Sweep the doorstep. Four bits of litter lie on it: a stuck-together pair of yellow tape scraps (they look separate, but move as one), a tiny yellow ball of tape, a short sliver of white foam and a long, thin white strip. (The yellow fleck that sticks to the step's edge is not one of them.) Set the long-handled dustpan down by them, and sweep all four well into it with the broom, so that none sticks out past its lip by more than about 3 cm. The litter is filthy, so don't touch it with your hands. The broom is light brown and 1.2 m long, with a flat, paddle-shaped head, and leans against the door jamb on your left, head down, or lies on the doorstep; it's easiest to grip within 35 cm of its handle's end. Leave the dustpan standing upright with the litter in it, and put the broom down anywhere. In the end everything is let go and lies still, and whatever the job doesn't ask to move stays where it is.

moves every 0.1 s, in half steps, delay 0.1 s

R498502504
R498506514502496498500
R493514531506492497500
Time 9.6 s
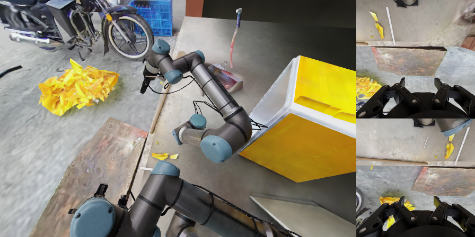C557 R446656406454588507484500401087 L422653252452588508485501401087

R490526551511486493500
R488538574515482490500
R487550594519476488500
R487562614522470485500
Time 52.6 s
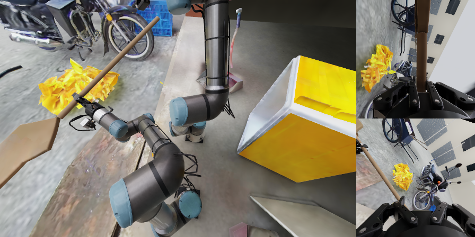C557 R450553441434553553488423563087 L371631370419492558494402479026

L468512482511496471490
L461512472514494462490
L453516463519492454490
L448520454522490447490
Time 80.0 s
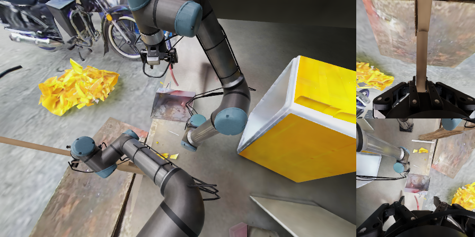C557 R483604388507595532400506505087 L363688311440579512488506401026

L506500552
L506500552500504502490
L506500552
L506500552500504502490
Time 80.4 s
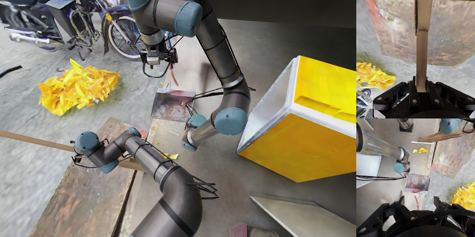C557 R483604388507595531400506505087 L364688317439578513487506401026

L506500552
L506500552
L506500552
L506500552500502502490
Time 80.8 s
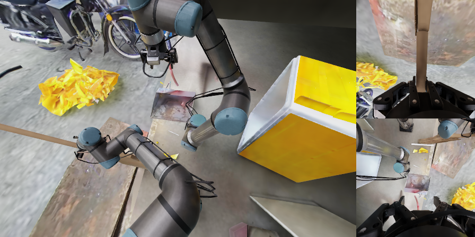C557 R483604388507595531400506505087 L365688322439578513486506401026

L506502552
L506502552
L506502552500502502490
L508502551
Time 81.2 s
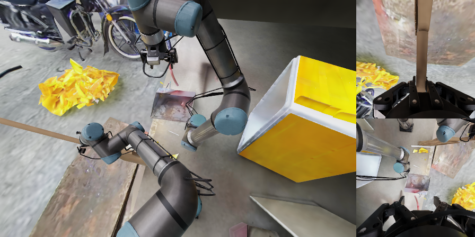C557 R483604388507595531400506505087 L365688328439578514485506401026

L508502551500500504490
L508500551
L506500552
L506500552
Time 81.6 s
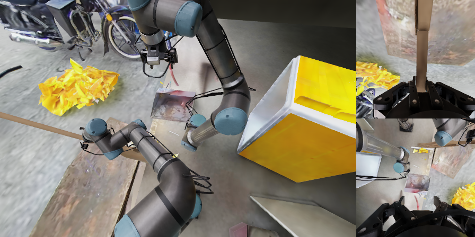C557 R483604388507595531400506505087 L366688334438577514485506401027

L506500552
L506502552
L508502551500500502490
L508502551
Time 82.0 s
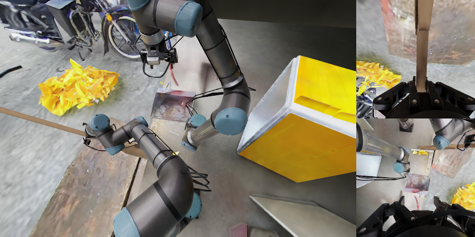C557 R483604388507595531400506505087 L367688340437576514485506401026

L508502551
L508502551500500504490
L508502551
L508500551
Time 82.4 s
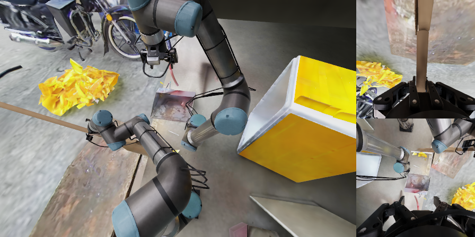C557 R483604388507595531400506505087 L368688346437576514485506401027

L506500552
L506500552
L506502550
L508502551500500502490
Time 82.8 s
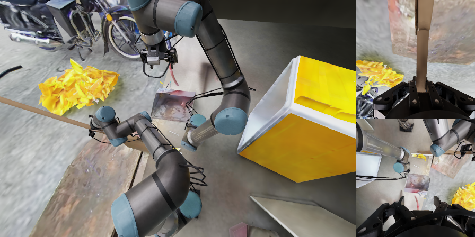C557 R483604388507595531400506505087 L369688352436575514485506401026

L508502551
L508502551
L508502551500500502490
L508500551
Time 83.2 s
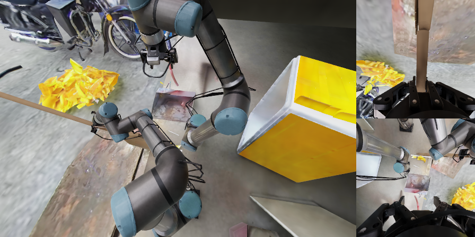C557 R483604388507595531400506505087 L370688358435575515485506401027

L508500551498500504490
L508500551
L508502551
L508502551
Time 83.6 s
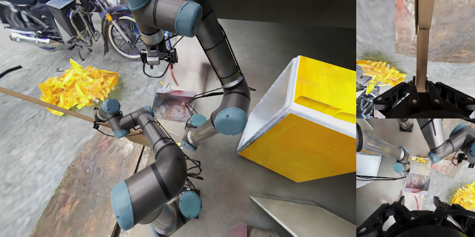C557 R483604388507595531400506505087 L370688364434574514485506401027

L506502550
L506502550500500502490
L506502550
L508502551
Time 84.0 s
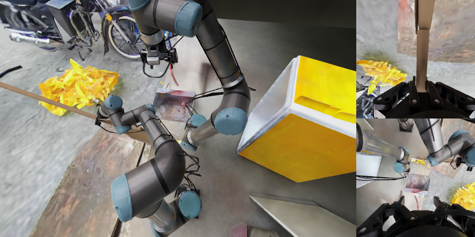C557 R483604388507595531400506505087 L371688369434574514485506401027

L508502551
L508502551500500502490
L508502551
L508502551500500504490
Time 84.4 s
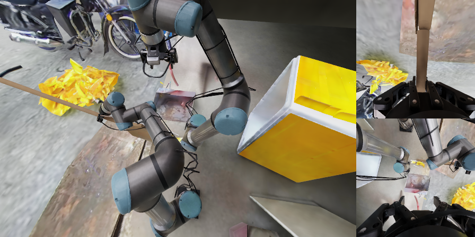C557 R483604388507595531400506505087 L372688376433573514485506401027

L508502551
L508502551
L508502551
L508500551
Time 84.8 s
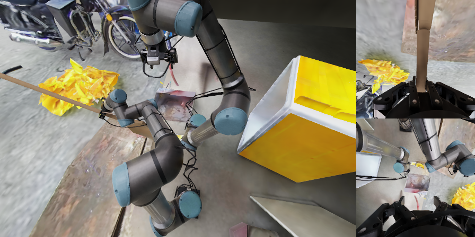C557 R483604388507595531400506505087 L373688381432572515485506401027

L508500551500500502490
L508500551
L508502551500498504490
L508502551
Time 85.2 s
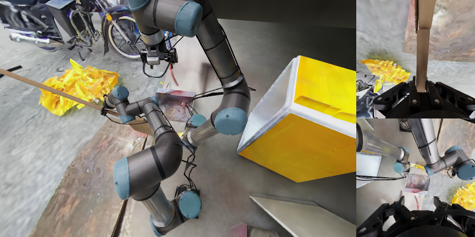C557 R483604388507595531400506505087 L374688388432572515485506401027

L508502551
L508502551
L508502551
L508502551
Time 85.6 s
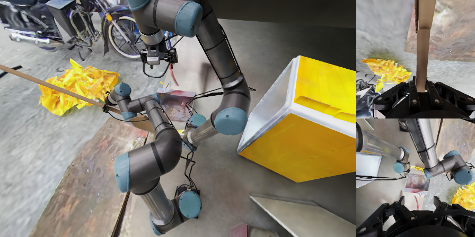C557 R483604388507595531400506505087 L374688394431571514486506401027

L506502550500500502490
L506502550
L508502549
L508502551500500504490
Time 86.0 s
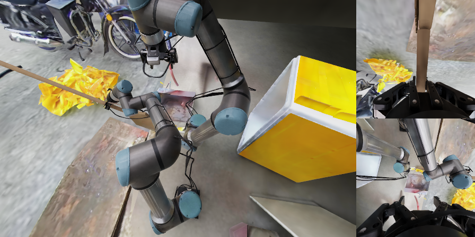C557 R483604388507595531400506505087 L375689400430570514486506401027

L508502551
L508502551
L508502551
L508502551500498502490
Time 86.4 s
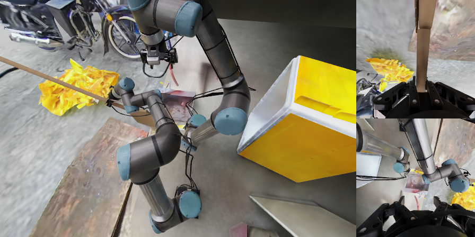C557 R483604388507595531400506505087 L376689406429569515485506401027

L510502551
L510502551
L510502551500498504490
L510502551
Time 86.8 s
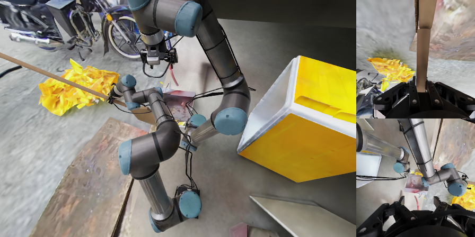C557 R483604388507595531400506505087 L377689412429569514486506401027

L512502551
L509502539
L510502537500498502490
L511500539
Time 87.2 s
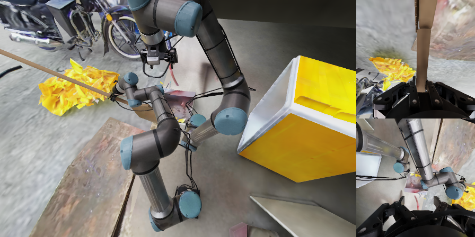C557 R483604388507595531400506505087 L378689417428568514487506401027

L513500543500496502490
L513500545
L513500547500496504490
L516502549
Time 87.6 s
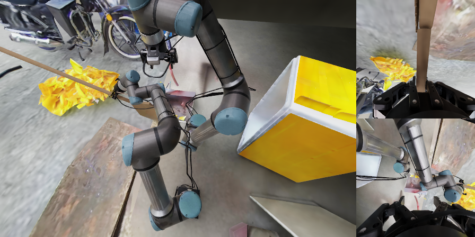C557 R483604388507595531400506505087 L379689421427567513488506401027

L516502549498496504490
L516502549
L518500548498496502490
L518500548500496502490
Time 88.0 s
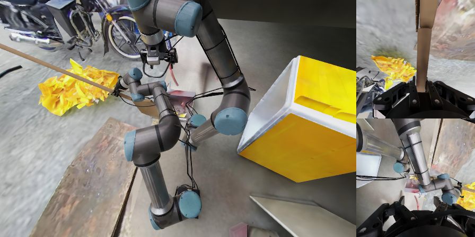C557 R483604388507595531400506505087 L381689428426566512489506401027

L518500548500496502490
L518500548500496504490
L519496544500494504490
L518490538500494504490
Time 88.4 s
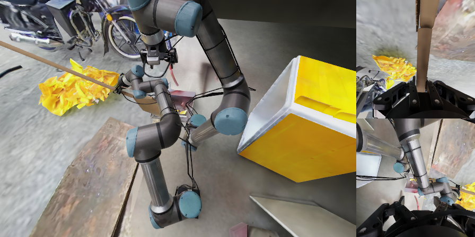C557 R483604388507595531400506505087 L382688432425566511491506401027

L510472499
L501454460
L492428416
L487404385
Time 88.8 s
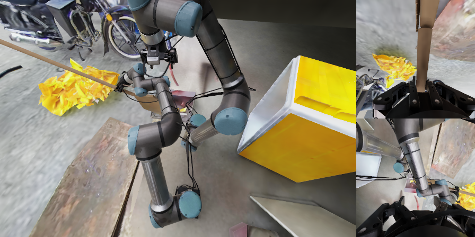C557 R483604388507595531400506505087 L384686434424565509493506400027

L480390363
L483412391
L483408385
L482404381
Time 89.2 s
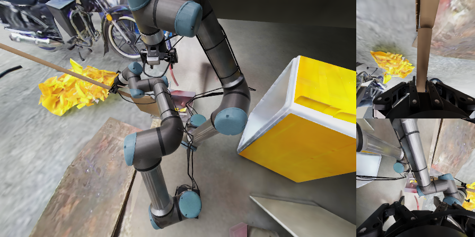C557 R483604388507595531400506505087 L382676422424564509493506400027

L481394367
L481392365
L481396367
L484414393
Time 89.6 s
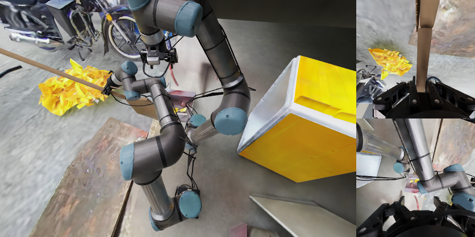C557 R483604388507595531400506505087 L380662406424564509493506400027

L488434415
L494456444
L496474466
L498486482
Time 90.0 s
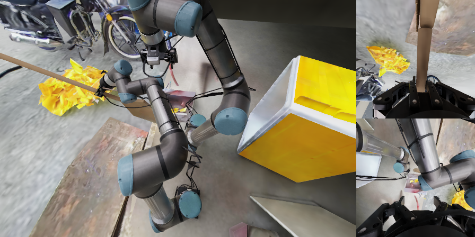C557 R483604388507595531400506505087 L378653395424564509493506400027

L499494490
L499496494
hold
hold
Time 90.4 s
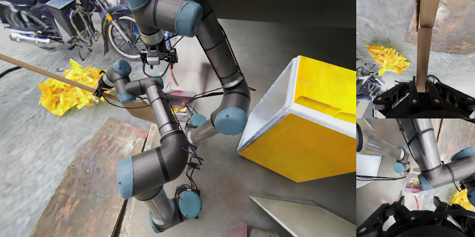C557 R483604388507595531400506505087 L378652393424564509493506400027

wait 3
L490518499494498499490
L461560490479496496490
L418626473455490493490
L371700448430486488490
